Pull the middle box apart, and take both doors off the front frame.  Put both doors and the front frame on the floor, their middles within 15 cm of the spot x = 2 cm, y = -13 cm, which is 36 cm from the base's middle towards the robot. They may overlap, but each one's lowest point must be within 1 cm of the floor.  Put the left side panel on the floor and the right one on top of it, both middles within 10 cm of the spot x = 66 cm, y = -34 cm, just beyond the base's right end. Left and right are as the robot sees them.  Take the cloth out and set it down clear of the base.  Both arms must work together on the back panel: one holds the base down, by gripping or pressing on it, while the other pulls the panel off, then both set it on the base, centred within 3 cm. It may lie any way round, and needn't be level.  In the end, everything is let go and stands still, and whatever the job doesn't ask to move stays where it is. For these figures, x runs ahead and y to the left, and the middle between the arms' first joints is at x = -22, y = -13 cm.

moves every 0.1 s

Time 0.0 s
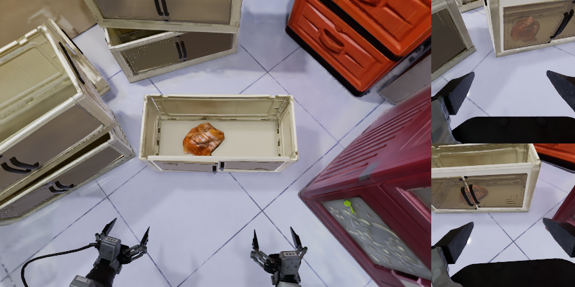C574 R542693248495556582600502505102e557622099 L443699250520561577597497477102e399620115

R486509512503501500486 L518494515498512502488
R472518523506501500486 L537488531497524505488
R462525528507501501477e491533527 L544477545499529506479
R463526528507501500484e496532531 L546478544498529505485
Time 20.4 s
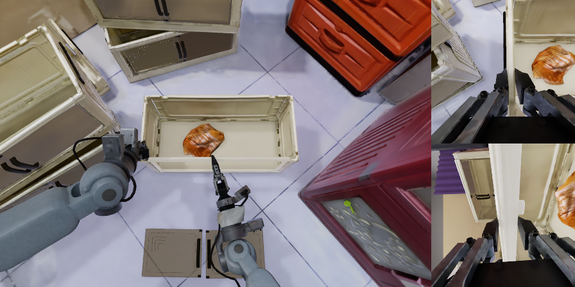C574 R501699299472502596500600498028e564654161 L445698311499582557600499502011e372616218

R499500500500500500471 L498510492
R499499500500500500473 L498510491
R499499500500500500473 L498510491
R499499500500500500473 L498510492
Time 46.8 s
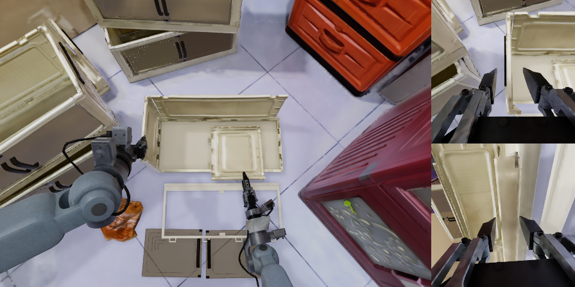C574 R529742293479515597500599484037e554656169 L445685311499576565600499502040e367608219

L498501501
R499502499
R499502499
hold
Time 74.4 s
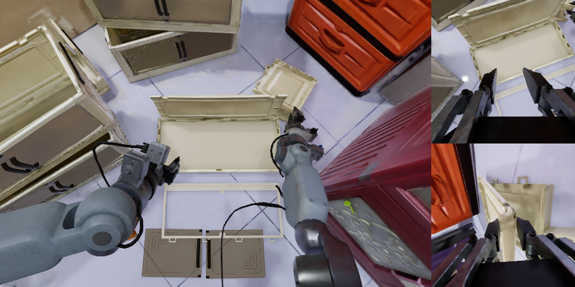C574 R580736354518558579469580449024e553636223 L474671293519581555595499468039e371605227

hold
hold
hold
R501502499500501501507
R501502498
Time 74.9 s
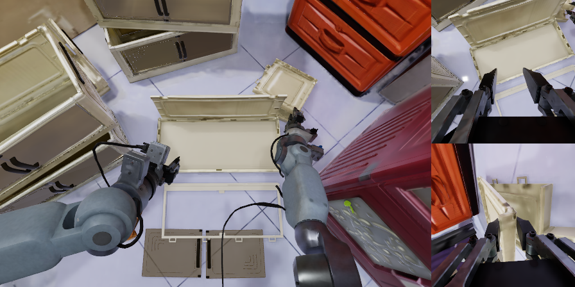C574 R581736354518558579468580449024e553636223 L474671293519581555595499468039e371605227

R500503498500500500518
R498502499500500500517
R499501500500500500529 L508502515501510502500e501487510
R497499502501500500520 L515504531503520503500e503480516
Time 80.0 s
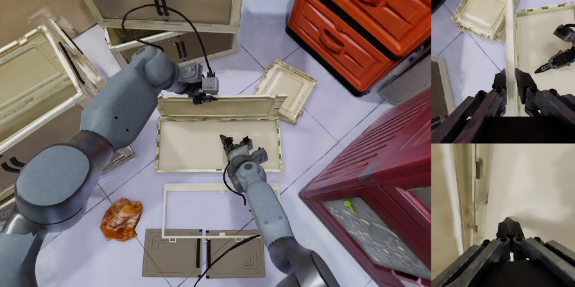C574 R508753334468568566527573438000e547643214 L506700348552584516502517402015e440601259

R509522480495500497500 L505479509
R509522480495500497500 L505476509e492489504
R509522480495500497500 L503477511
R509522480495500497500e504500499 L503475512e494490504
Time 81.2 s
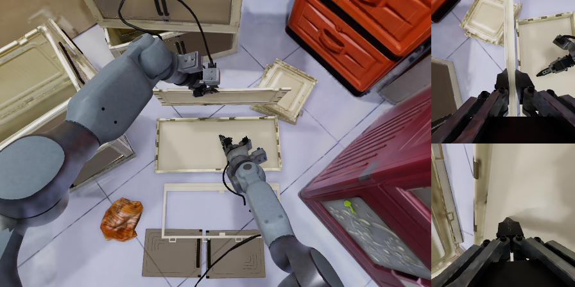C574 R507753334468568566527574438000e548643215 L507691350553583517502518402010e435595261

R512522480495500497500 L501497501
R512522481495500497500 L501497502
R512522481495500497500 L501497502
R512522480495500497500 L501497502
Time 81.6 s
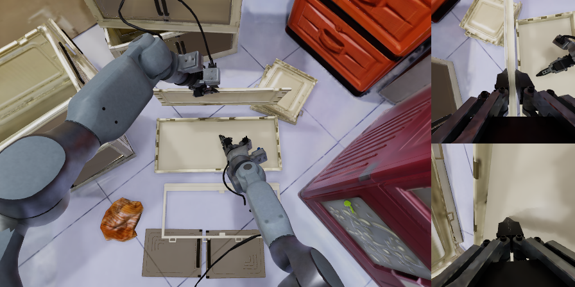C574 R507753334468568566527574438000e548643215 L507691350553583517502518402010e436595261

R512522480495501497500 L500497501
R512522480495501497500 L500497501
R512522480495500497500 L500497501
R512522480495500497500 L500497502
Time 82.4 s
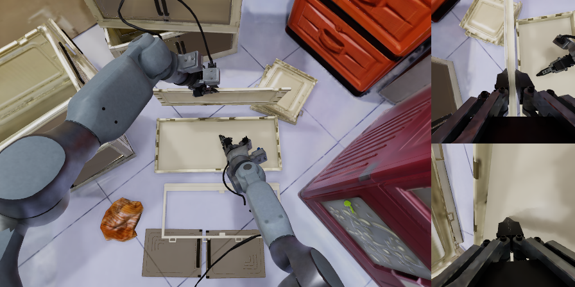C574 R507753334468568566527574438000e548643215 L507691350553583517502518402010e436595261

R512522481495500497500 L501497501
R512522481495500497500 L501497501
R512522480495500497500 L501497501
R512522480495501497500 L500497502
R512522481495501497500 L500497503
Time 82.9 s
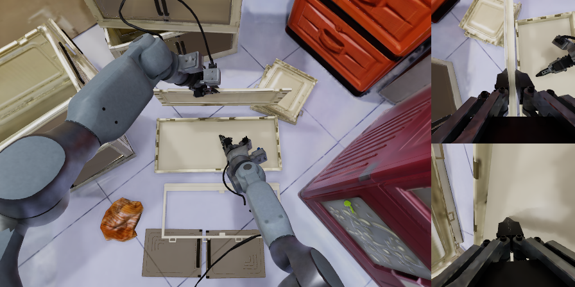C574 R507753334468568566527574438000e548643215 L507691350553583516502518402010e436595261

R512522480495500497500 L500497502
R512522480495500497500 L501497501
R512522481495500497500 L501497501
R512522481495500497500 L500497502
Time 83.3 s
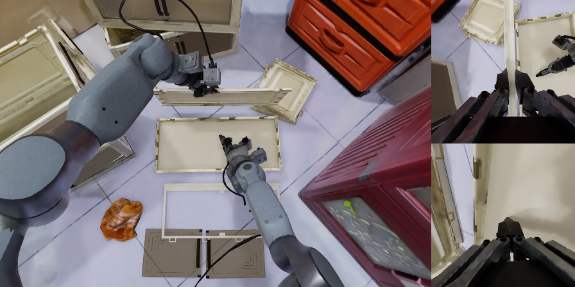C574 R507753334468568566527573438000e548643215 L507691350553583516502518402010e435595261

R512522481495500497500 L500497502
R512522480495500497500 L500497502
R512522480495500497500 L500497502
R507503488495501497500 L499490489506499499491
R503484496495501497500 L499484477512499500491
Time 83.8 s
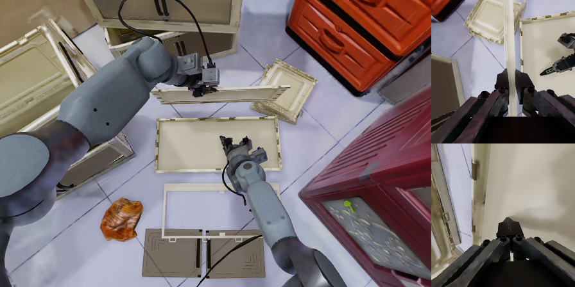C574 R509753332470571563529570435000e552644212 L504690350552582523505524403010e427593260

R510475482498504500514 L503483459514502500491e418480492
R514468471503507503509 L515484448515505499491e435489487
R518473455503508504514 L517493446515505498491
R517475452502507505507 L513501452514503498491
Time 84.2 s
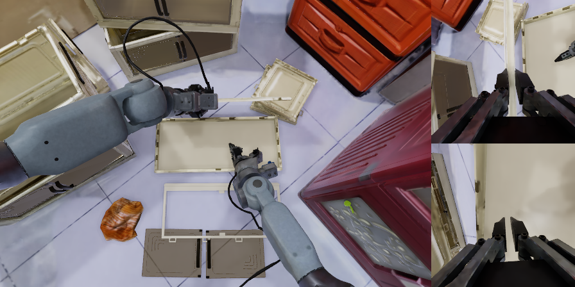C574 R518743319476570567520571433011e569647194 L505686337552575541504546411010e402590256

R517472455503507505513 L509515453513503499491
R520472456503508504510 L506523453513502500491
R519473455502508504514 L504526454513501500491
R519472457502508504510e519495446 L505527454513502500491
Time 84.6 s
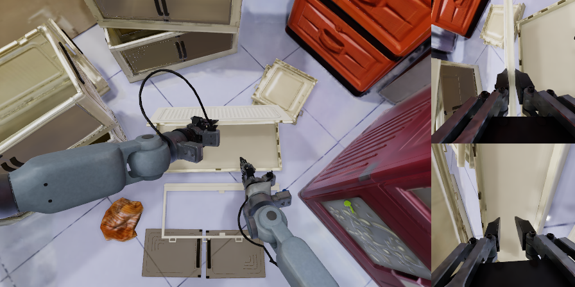C574 R528733301481567572509574433026e581646174 L506694321552565556503564423010e395597250

R519468466503508503512e515493452 L504527456514501500491e493535482
R518465473504507502507 L502528457514501500491e496538480
R516459486505505501500 L502525461511500499491
R513455493505504500500 L502522466510500500491
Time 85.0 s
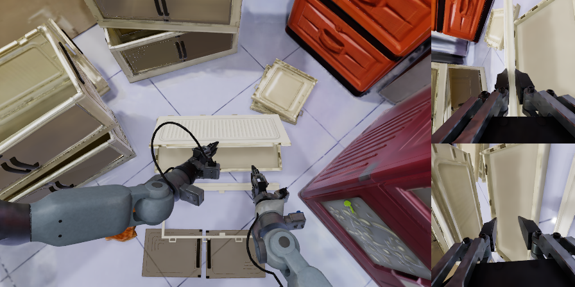C574 R536719292487563576501577436034e588642160 L506703307552552567502578438010e394610244

R511451501505504499500 L503515476507501500491
R511449504505504498500e505495488 L503511483504501500491
R507463511504502498500e497501494 L501503495
R504480515503502499500
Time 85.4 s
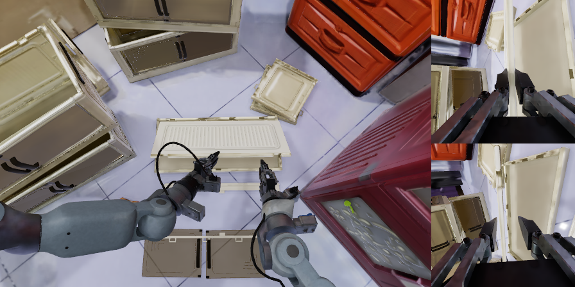C574 R540704294492560580500580440034e590641157 L507707301553549569502581442010e395614241

R500499519
R499509523
R499514522
R499513520
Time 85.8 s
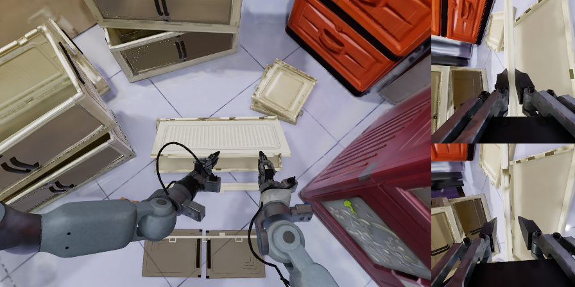C574 R540707302493559580500581441034e586644161 L507707301553549570502581442010e395614242

R499508514e488508508
R499505510e490506504
R500503505
R501501502
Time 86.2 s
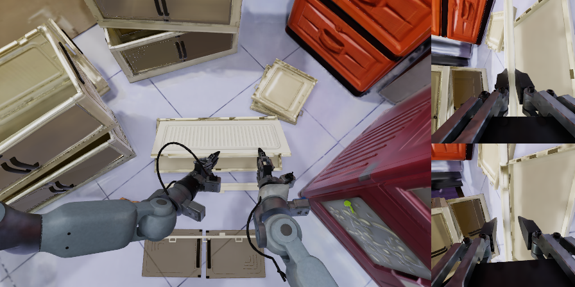C574 R540709304493559580500581441034e583646163 L507707301553549570502581442010e395615241

R500498502500500500465
R500498502501499500465
R500498503501499500476
R500499501500500500491
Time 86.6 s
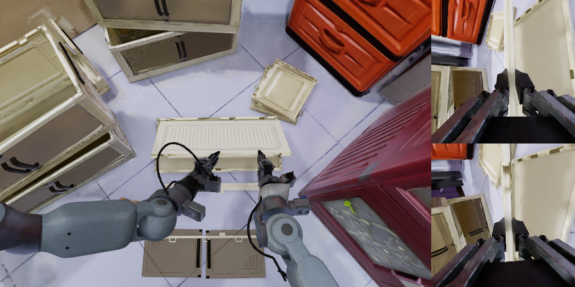C574 R540709305493559581500581441010e583646163 L507707301553548570502581442010e395615241

R499500501500500500491
R499500501500500500491
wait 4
R500514498508500500491 L499515498508500500491
R499529495517500500491 L499530495516500500491
R499548485517500500491 L497548485517500501491
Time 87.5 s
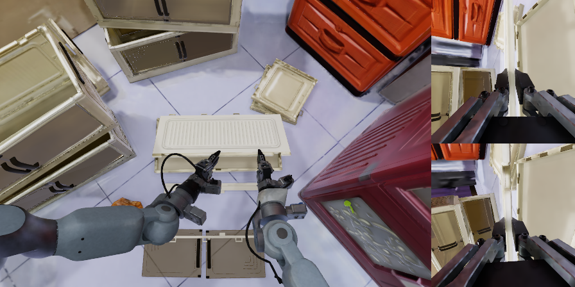C574 R540713306493544590500590456010e578648161 L507712302553536577503590457010e401623238

R499550485516500500491 L496549485517500501491
R500546488516500500491 L497546488517500501491
R500546488515500500491 L497545489516500501491
R499540492509500500491 L496539493510500501491
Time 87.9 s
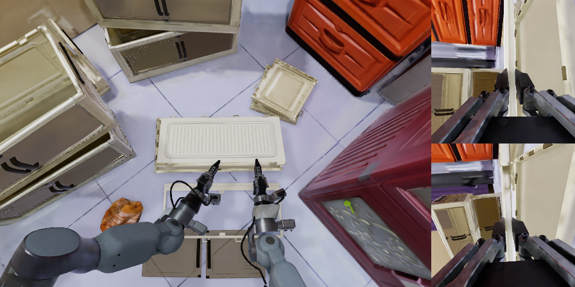C574 R540729302493521597499598479010e565654162 L507728298553517583503598478010e415639227

R499534496 L496533496505499502491e528524473
R499524500 L497523499e521517480
R499520499 L497520500
R499513499 L497513500
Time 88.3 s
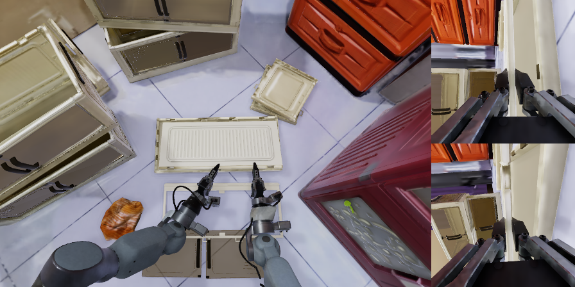C574 R540737302493520598500598480010e559655169 L507737297553514584502598482010e425646220

R500509499 L497509500
R499507498 L497507498
R499506497 L497505497
R499505497 L498505497
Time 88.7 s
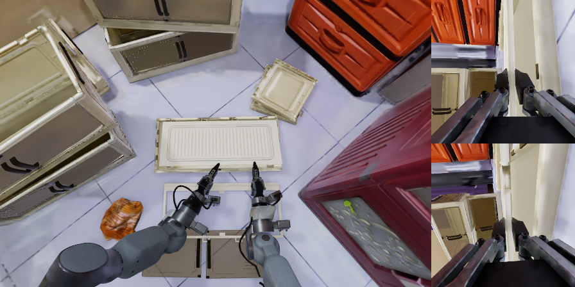C574 R540738302493519598500598481010e558656170 L507738298553514584502598483010e426647219

R499505497 L498505497
R499505497 L498505497
R499504497 L498504497
R500504497 L498504497
R500504497 L499504497
R500504497 L499504497
R500504497 L499504497
R500504497 L498504497
R500504497 L498504497
R500503497 L499503497
R500503497 L499503497
R500503497 L499503498
R500503497 L499503498
R500503497 L499503498
R500503498 L499503497
R500503498 L499503497
R500503497 L499503498
R500503497 L499503498
R500503498 L499503498
R500503498 L499503498
R500503498 L499503498
R500503498 L499502498
R500503498 L500502498
R501502498
hold
R500503500491500500514 L500502501490501500514
R500504501481500499500 L500503502481501500505
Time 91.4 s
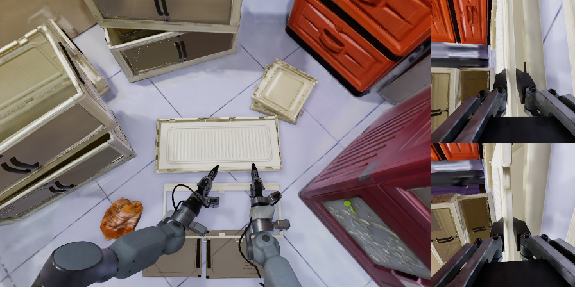C574 R539743301493532595500595468017e560655168 L505742296552525582500596471016e422645221

R500494505480500500513 L502494506479500498514
R498486510482500501507 L510487507480500497510
R497487505484500501513 L511486501482501497517
R497487500486500500511 L507486499485501497511
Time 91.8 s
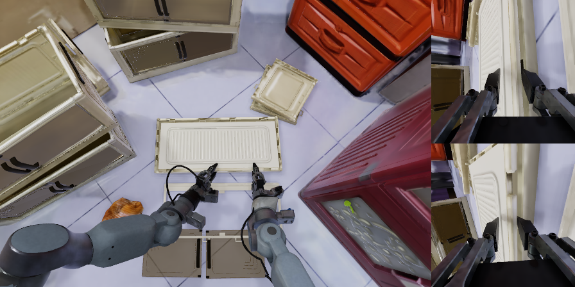C574 R540744300493558581500581442030e570652164 L505742296552548571501583444032e409636230

R498485490491499500508 L506485489490500498506e479488504
R498483482495499501500 L507482480494500498500e480493498
R499471477 L507470473497500498500
R498456478 L506459472
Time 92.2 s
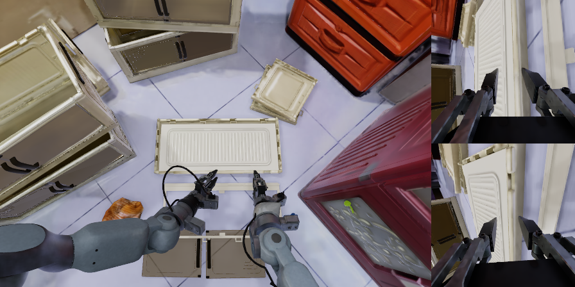C574 R540738290493566575501575434035e576649158 L505736287552554566501577436035e401631230

R498453482e515488470 L507456476
R498457485e511489473 L508459479
R498467492 L506470486
R500475497 L505478492
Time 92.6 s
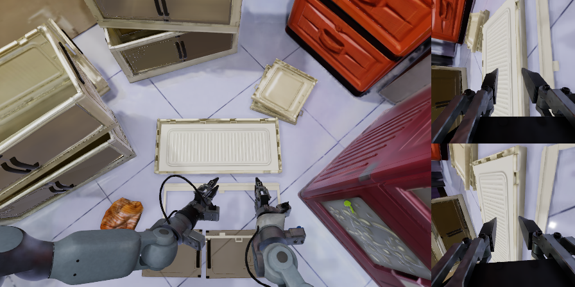C574 R539727282492566575500575434035e581645149 L506724279552554566502576436035e394628230

R500484503 L504487499
R502489505 L502492503
R502491507 L501494505
R502491507 L502494504
R501492507 L502494504
R501492507 L501494504
R501491507 L501494504
R502491507 L501494504
R501492507 L502494504
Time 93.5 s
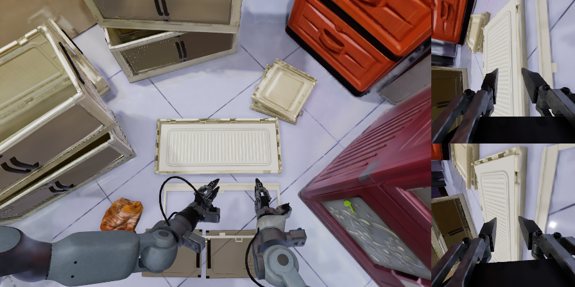C574 R539726281492566575500575434035e582644148 L506723278553554566502577436035e393627230

R501492507 L502494504
R501491507 L501496503
R501491507 L501496503
R501492507 L501496503
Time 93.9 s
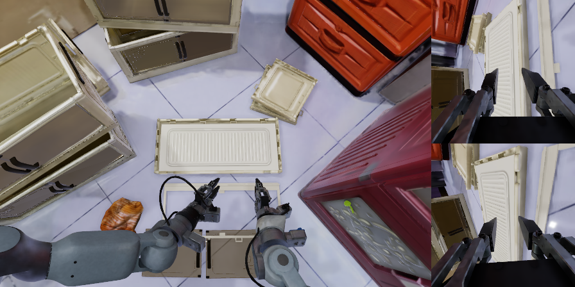C574 R539726281492566575500575434035e582644148 L507722279553553566502577436035e393627230

R501492507 L501498502
R501491507
R501491507
R501492507
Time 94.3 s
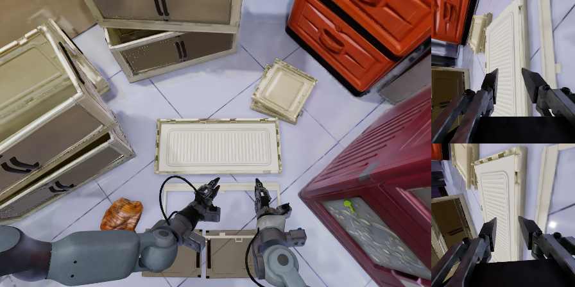C574 R539726281492566575500575434035e582644148 L507722279553553566502577437035e393627230

R501492507
R501491507
R501491507
R501492507
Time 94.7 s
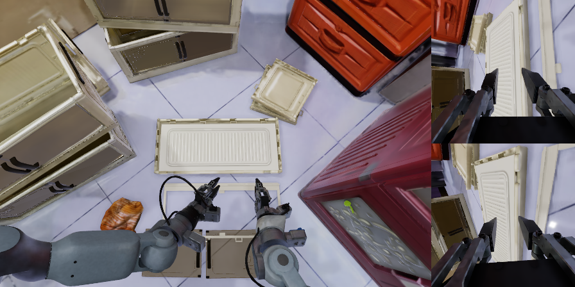C574 R539726281492566575500575434035e582644148 L507722279553553566502577437035e393627230

R501492507
R501491507
R501491507
R501492507
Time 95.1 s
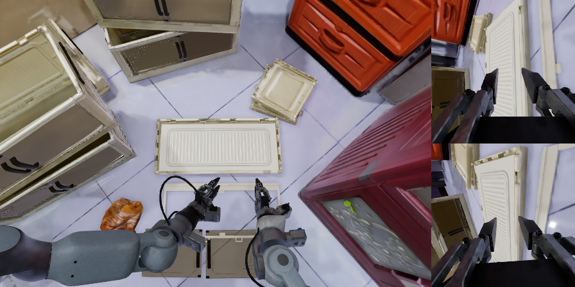C574 R539726281492566575500575434035e582644148 L507722279553553566502577437035e393627230

R501492507
R501491507
R501491507
R501492507
R501492507
R501491507
R501491507
R501492507
R501492507
R501491507
done
